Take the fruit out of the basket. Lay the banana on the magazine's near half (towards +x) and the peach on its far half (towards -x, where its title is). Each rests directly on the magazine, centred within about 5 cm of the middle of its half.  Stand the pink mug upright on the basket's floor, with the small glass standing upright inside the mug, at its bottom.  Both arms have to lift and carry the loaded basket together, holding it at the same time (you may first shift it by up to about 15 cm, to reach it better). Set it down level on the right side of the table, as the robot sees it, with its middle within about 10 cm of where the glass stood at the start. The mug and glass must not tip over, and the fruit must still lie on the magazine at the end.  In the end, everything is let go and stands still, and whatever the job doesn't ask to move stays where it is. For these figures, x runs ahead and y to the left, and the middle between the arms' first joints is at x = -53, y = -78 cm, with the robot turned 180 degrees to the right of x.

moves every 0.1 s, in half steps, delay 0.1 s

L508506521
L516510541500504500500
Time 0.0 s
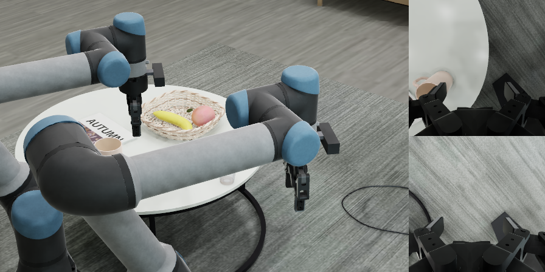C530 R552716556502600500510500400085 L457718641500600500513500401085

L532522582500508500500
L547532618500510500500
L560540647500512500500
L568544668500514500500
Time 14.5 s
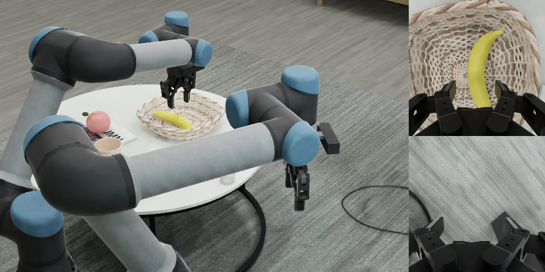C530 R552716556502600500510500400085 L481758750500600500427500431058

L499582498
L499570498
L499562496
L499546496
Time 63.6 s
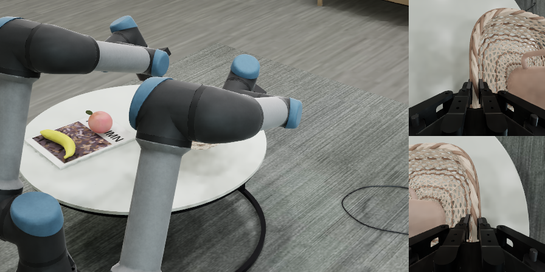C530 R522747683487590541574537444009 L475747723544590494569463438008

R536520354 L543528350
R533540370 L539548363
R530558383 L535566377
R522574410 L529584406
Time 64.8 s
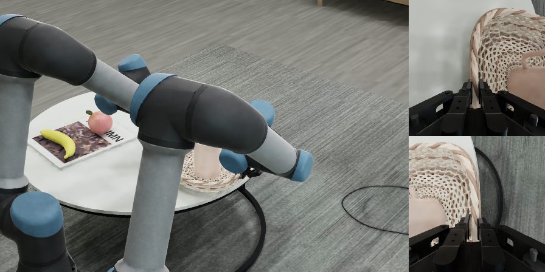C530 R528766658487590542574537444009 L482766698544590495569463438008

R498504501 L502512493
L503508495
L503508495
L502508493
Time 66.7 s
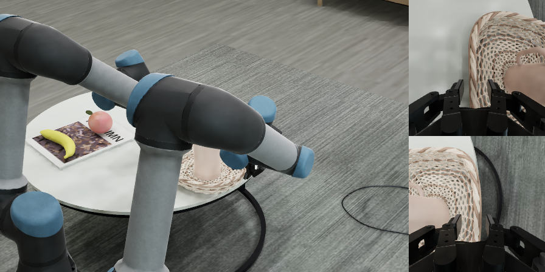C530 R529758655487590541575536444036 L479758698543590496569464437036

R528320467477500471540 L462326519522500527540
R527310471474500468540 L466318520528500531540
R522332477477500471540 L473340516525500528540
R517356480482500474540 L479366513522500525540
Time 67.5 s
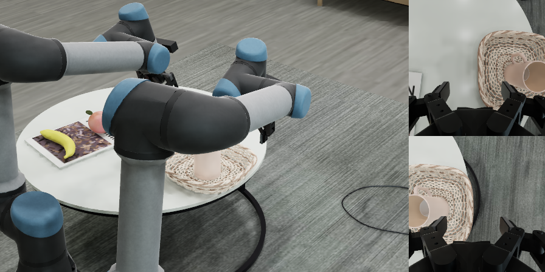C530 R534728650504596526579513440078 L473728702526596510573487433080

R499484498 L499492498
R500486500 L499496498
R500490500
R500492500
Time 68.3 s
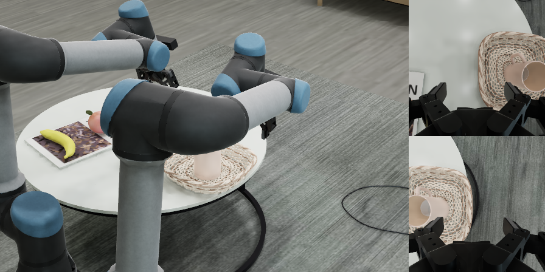C530 R534725649506596526579512440085 L472726702526596511573488433085

hold
hold
hold
hold
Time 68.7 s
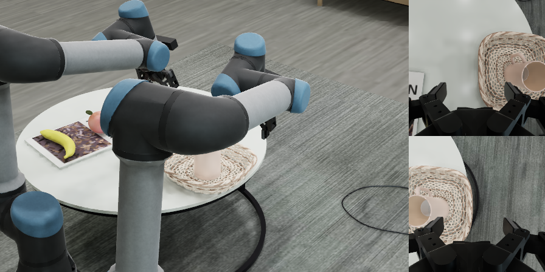C530 R534725649505596526579512440085 L472726702526596511573488433085

hold
hold
hold
hold
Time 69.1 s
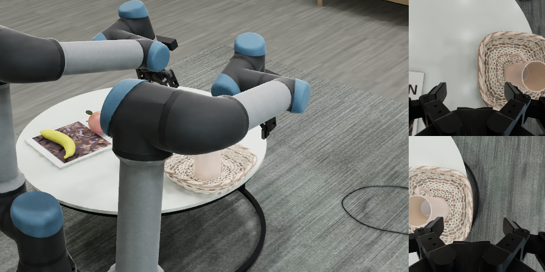C530 R534725649505596527579512440085 L472726702526596511573488433085

hold
hold
hold
hold
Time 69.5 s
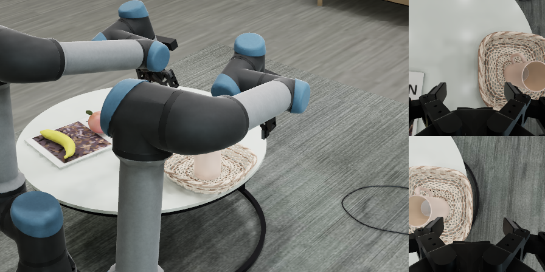C530 R534725649505596526579512440085 L472726702526596511573488433085

done
